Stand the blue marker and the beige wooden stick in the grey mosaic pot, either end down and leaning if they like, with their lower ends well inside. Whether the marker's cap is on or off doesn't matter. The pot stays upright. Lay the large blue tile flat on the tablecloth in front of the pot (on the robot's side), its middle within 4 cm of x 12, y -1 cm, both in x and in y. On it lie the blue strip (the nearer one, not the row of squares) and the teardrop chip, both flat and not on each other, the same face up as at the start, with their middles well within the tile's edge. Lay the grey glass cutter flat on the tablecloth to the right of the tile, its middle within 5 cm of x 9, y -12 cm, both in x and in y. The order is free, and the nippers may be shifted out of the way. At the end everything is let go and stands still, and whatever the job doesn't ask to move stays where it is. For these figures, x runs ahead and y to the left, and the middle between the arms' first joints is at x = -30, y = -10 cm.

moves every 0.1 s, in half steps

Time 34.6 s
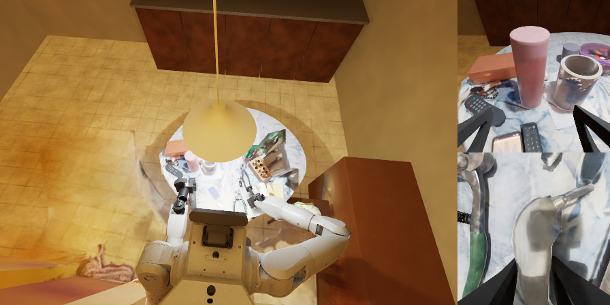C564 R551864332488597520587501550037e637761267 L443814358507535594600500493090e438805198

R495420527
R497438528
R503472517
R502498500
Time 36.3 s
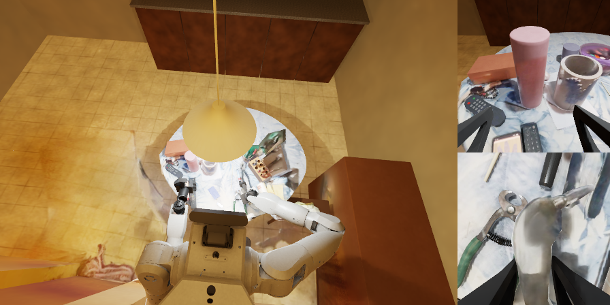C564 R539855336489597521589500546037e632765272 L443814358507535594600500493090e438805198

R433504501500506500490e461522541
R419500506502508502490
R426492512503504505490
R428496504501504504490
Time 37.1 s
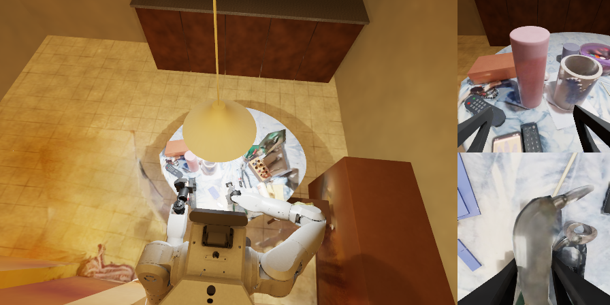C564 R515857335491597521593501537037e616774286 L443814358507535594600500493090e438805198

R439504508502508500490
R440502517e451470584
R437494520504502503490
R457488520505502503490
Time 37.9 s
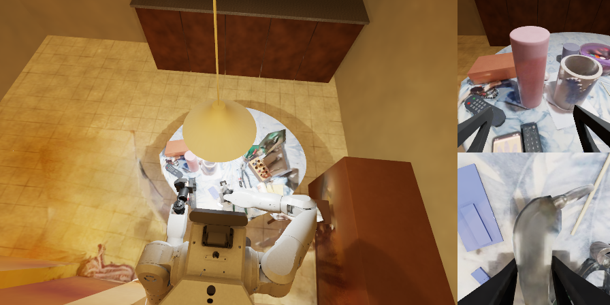C564 R505860339492597525594500533037e607771298 L443814358507535594600500493090e438805198

R494524487e493540462
R497528483
R498520491
R498514498
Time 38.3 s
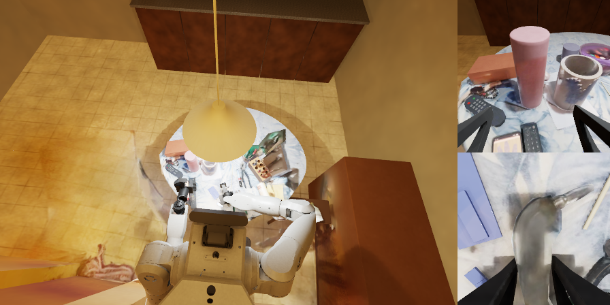C564 R505865336492597523594500533037e606776293 L443814358507535594600500493090e438805198

R493506503e495520483
R494504501500500502514e495520483
R493506493498500502514
R497510483496498499512
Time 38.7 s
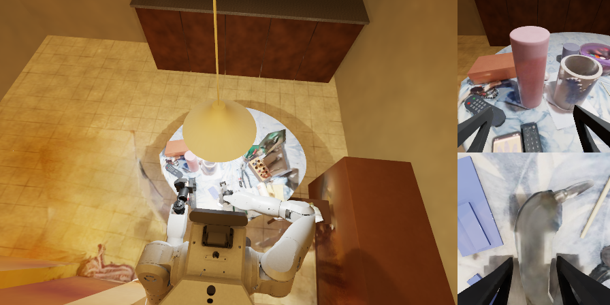C564 R504864338491597524594500533049e606778291 L443814358507535594600500493090e438805198

R495504493
R496502497
R496502499
R496502497
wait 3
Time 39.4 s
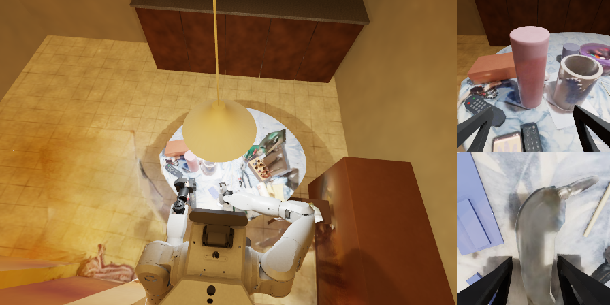C564 R504865338491597523594500533050e606777292 L443814358507535594600500493090e438805198

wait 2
R500466500
R500432500
R519424528513506505500e535420552
R541422569529512508500e552446506
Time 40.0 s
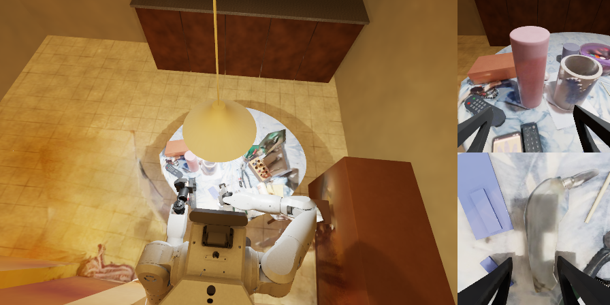C564 R503857337489596526594502533050e608771297 L443814358507535594600500493090e438805198

R544448564523510507500
R559486544520514504500
R556502525521514506500e541518439
R536494523517510505500e528526442
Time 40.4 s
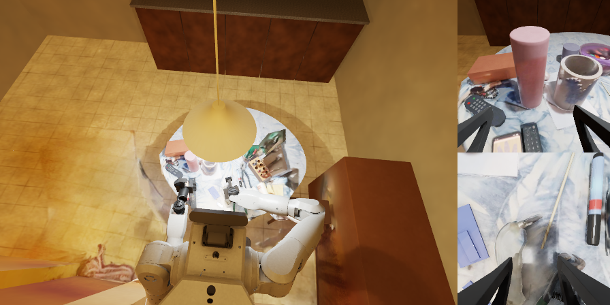C564 R512851349488589543597500526050e616769292 L443814358507535594600500493090e438805198

R545492531519512508486e530520443
R552496535523514509487
R542496525515512505493
R545492529518512503500
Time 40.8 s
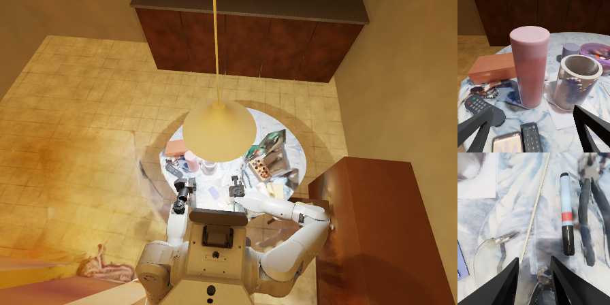C564 R519851353488584554598502519035e620771284 L443814358507535594600500493090e438805198

R544484543525512509500e521508457
R536486536519510506500e516512460
R545508519512510502500
R536518513511508504500
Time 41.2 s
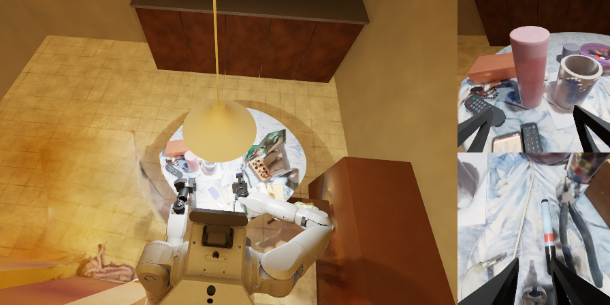C564 R525847361488575565599504514035e623772279 L443814358507535594600500493090e438805198

R530508524515508505500
R523512517508506502500
R513520507
R505522503e495516485
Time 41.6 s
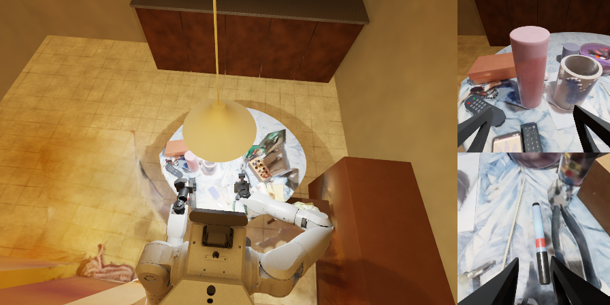C564 R528850363489570570599505511035e623773277 L443814358507535594600500493090e438805198

R504518503e493516484
R498520498
R499518494
R502512500
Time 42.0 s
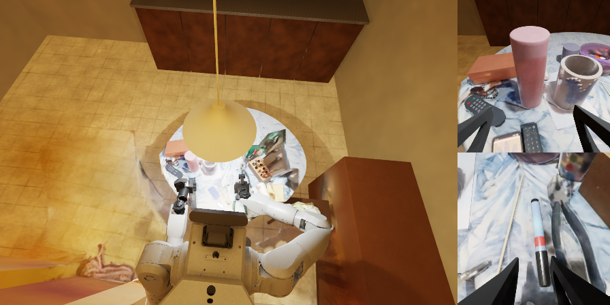C564 R529853363489571570599506511035e622775275 L443814358507535594600500493090e438805198

R502512502
R502510502
R500504502
hold
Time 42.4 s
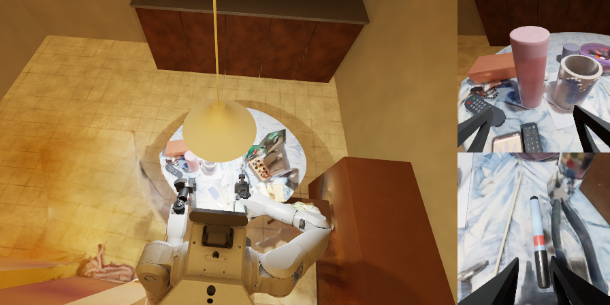C564 R529855363489571570599505511035e622775275 L443814358507535594600500493090e438805198

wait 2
R504506503502494500495
R506510501500488500495
R513510498500492500500
R518508502500492498500
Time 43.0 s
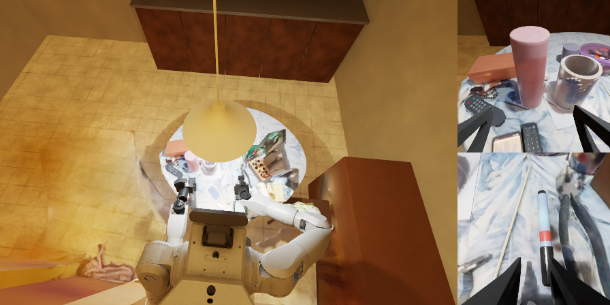C564 R527857362483571569598507517030e622775275 L443814358507535594600500493090e438805198

R516508503500488498500
R515510505500492498500
R513514505
R510512502e496510489
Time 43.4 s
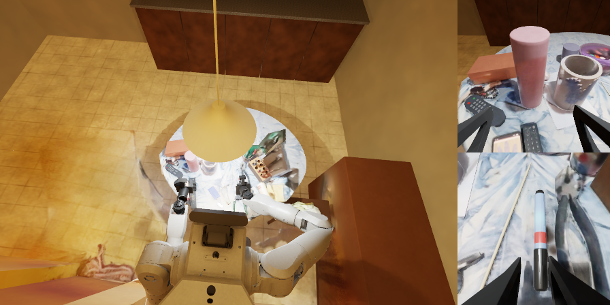C564 R529858363480570569597506521030e624774275 L443814358507535594600500493090e438805198

R504506501e498508489
R501506494
R500508492
hold
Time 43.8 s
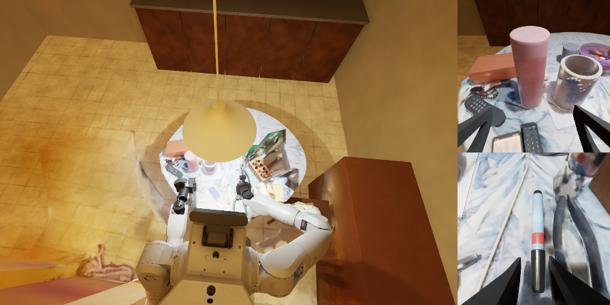C564 R530859364481570569598506521030e623775273 L443814358507535594600500493090e438805198

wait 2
R500506500
R500512498
R500516498
R498518498
R498518498
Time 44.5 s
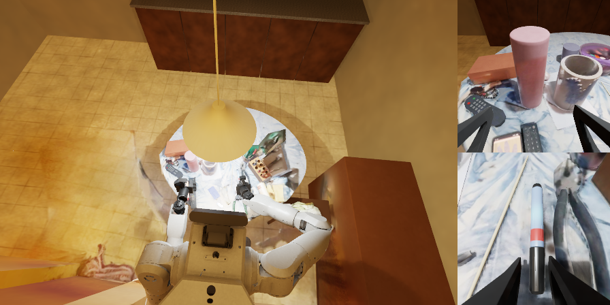C564 R530862363481570568597506522030e622776273 L443814358507535594600500493090e438805198

R498516500
R500510500500500500479
R500504500500500500479
R500502500500500500490
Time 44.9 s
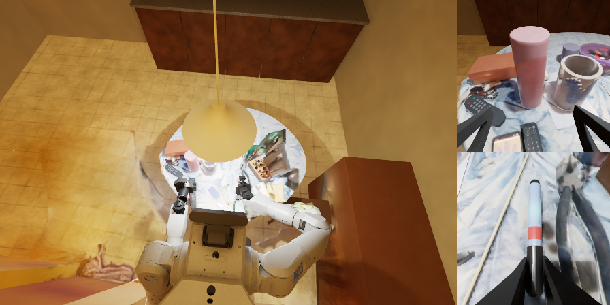C564 R530864364480570568597506522018e622777274 L443814358507535594600500493090e438805198

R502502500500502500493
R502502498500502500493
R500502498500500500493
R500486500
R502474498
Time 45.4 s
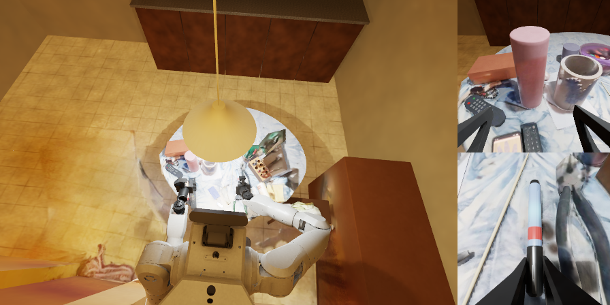C564 R530864364480570568597506522018e622777273 L443814358507535594600500493090e438805198

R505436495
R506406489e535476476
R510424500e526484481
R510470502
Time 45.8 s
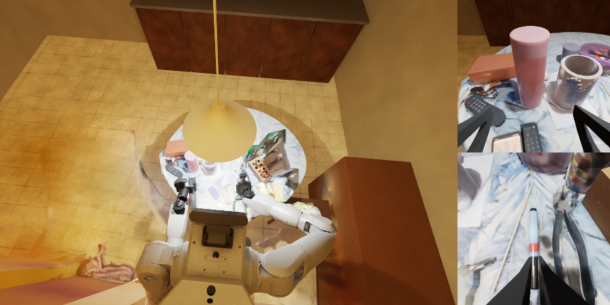C564 R529848363480569570597507522008e626773271 L443814358507535594600500493090e438805198

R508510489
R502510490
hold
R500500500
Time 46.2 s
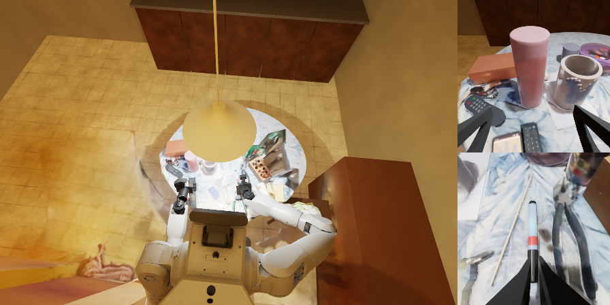C564 R530850361480570568597506522008e626773271 L443814358507535594600500493090e438805198

hold
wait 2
R494494501500498500528
R485490503500498500528
R487500504500498500516
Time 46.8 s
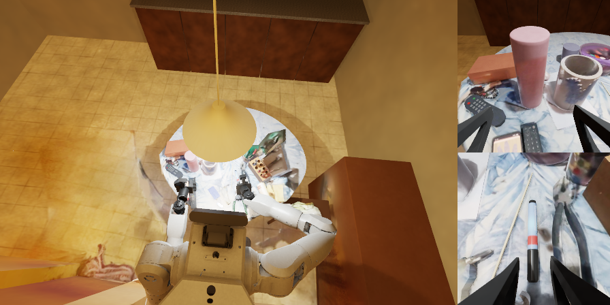C564 R529851361480571568597506522035e626773271 L443814358507535594600500493090e438805198

R489512502
R494514501
R500516502
R498512500
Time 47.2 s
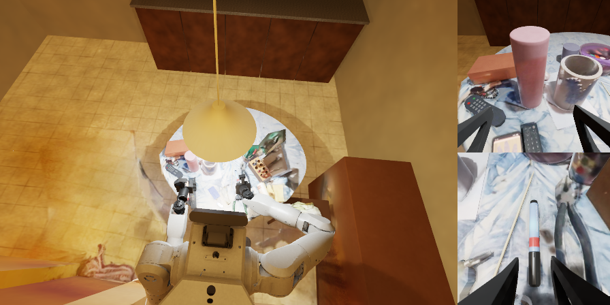C564 R529852362481571568597505522035e625774271 L443814358507535594600500493090e438805198

R498512500
R496514499e492514490
R496512499e492514488
R495510493
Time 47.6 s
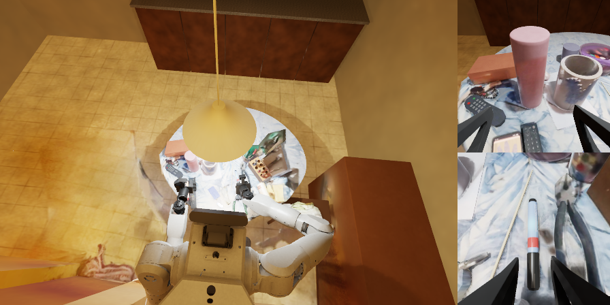C564 R529855362480570568597506522035e624776270 L443814358507535594600500493090e438805198

R495504493
hold
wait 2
R498518500500496500500
R498536500
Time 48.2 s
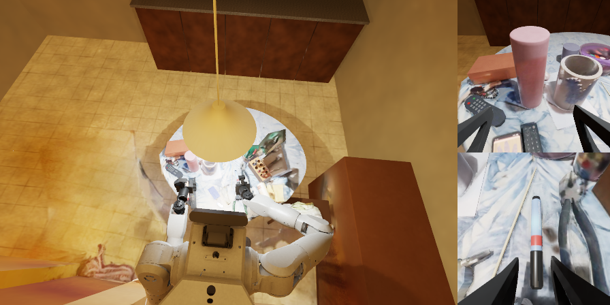C564 R528856362479570568597506524035e623777270 L443814358507535594600500493090e438805198

R502542500
R498534498
R496528497
R496524499
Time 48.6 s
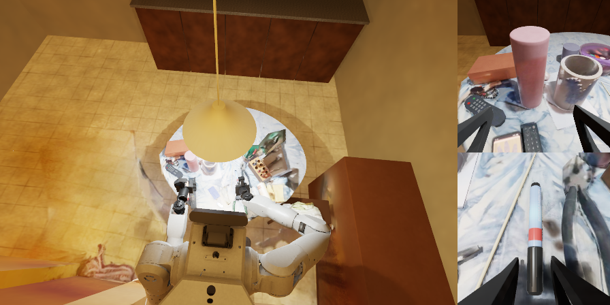C564 R528862362479571568597506524035e622779270 L443814358507535594600500493090e438805198

R500516500500500500474
R502508498500500500474
R505506497500500500486
R506506499500500498493
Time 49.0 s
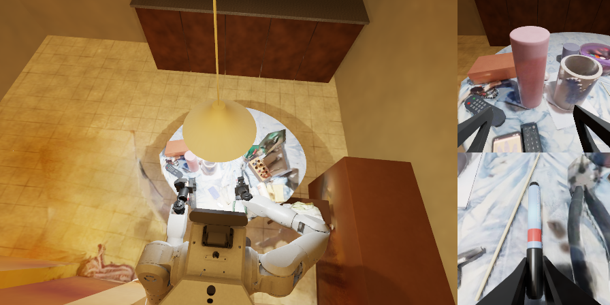C564 R527863362477570568596507526017e621779270 L443814358507535594600500493090e438805198

R506506499500500498493
R508506500500502498493
R507492497
R506476499
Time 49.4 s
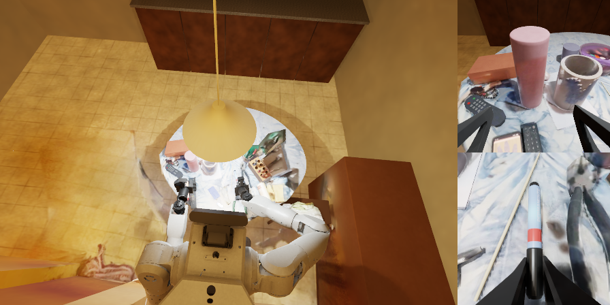C564 R527863362478570568597506525017e621779270 L443814358507535594600500493090e438805198

R505438493
R508406489e533476476
R502424498e524486480
R502466502
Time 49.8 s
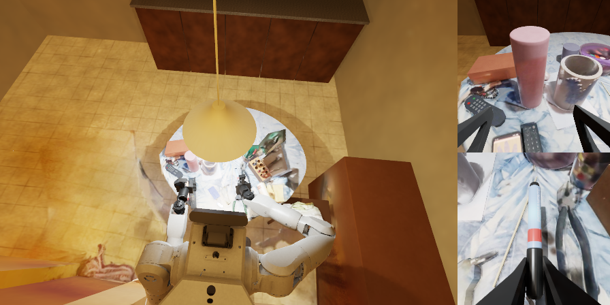C564 R528850362478569569597506525017e625776267 L443814358507535594600500493090e438805198

R500506492
R496504491
R496496499
R497492504
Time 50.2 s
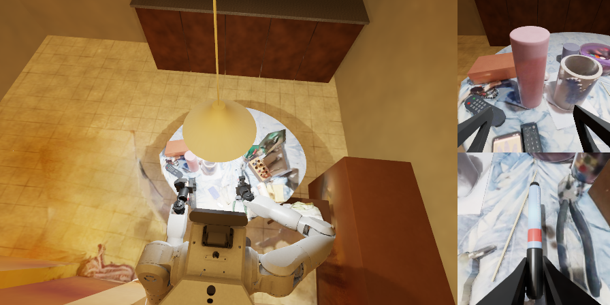C564 R529852360479570568597505525017e625776267 L443814358507535594600500493090e438805198

R497494504
hold
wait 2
R490452508
R481406515
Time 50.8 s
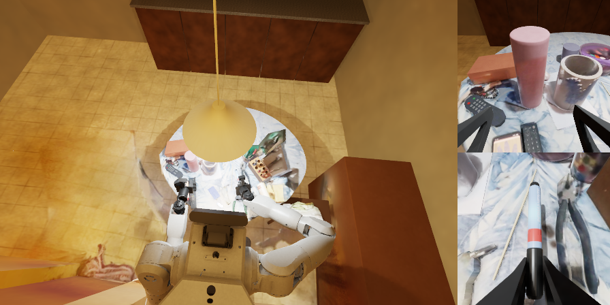C564 R529851359480572567597505524017e625776267 L443814358507535594600500493090e438805198

R466370530502486492490
R468370540503474482490e500476541
R460384549502468478490e485482554
R447394553502468478490
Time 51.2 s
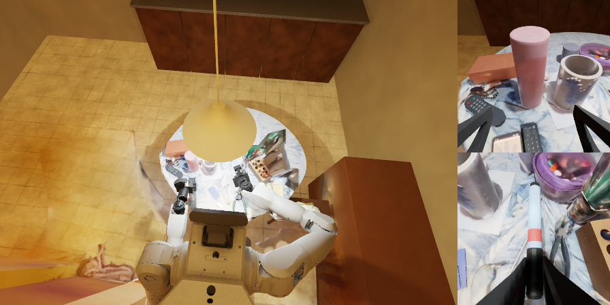C564 R522824368478574563591492540017e625771277 L443814358507535594600500493090e438805198

R423412550498464477490
R414406565502464480490
R415402571504466480490
R420404574504466480490
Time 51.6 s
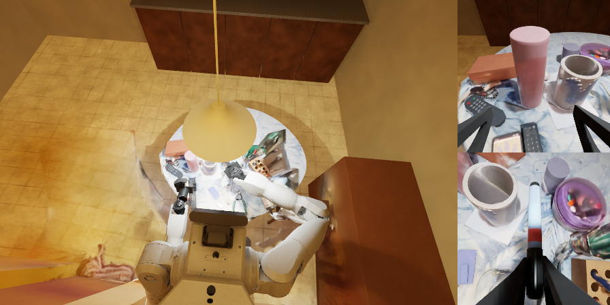C564 R509811376476579557579482559017e617766293 L443814358507535594600500493090e438805198

R421406572504464480490e447404622
R421408572504464478490e448364630
R444430554514438460490e469308628
R464444546526410440490e473260625
